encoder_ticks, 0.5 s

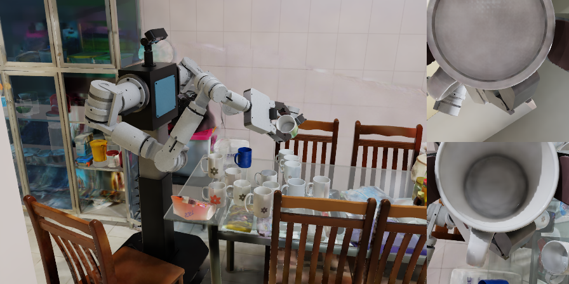R joints 160 -87 71 83 59 -87 -131, 699 -68 404, 43 78 -46, 16 -57 -81, 70. L joints -143 -96 89 -29 -105 80 -40, 699 -31 384, 14 -94 30, 73 30 61, 71. Camera 947 -1677 912, -32 88 -34, 94 34 0
3873,1055,2861,2989,2714,1058,561,70,424,958,3064,1716,849,2957,1593,71

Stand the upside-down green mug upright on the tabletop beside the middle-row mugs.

3873,1042,2873,2984,2700,1052,553,31,424,959,3063,1716,848,2954,1594,31
